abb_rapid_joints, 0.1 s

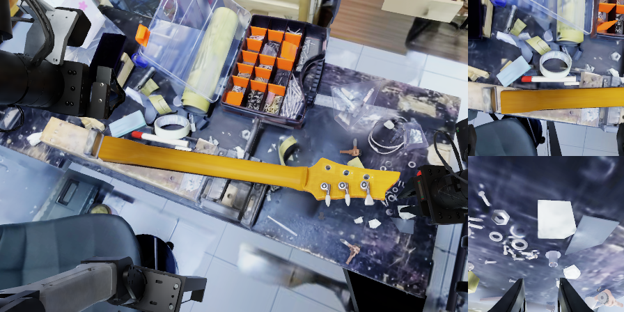R joints 10 97 56 -48 -21 86, 264 -200 51, -5 36 -93, -97 -24 -4, 24. L joints 12 78 98 -84 7 12, 278 350 314, 45 -2 -89, -2 -100 1, 98. Camera 70 40 721, 32 16 -93, 20 -97 -10
T_ROB_R: MoveAbsJ [10.5,96.8,56.1,-48.4,-21.3,85.9], vmax, fine, tool0;
T_ROB_R: g_MoveTo 24.4;
T_ROB_L: MoveAbsJ [12.3,78.0,97.7,-84.0,6.6,12.0], vmax, fine, tool0;
T_ROB_L: g_MoveTo 98.2;

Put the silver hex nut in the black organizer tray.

T_ROB_R: MoveAbsJ [11.0,97.3,55.5,-49.1,-21.7,86.6], vmax, fine, tool0;
T_ROB_R: g_MoveTo 24.1;
